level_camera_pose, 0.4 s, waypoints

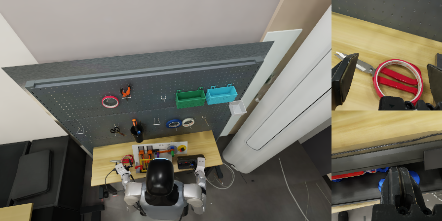R 223 1259 407, -4 59 81, 99 13 -5, 0. L -305 1244 410, -34 30 89, 94 2 35, 83. Camera 1328, 0 82 57, 100 0 0
R556815352496559581599513495000 L424811353466530589594502535083

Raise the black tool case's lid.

R558811369496558581590538477000
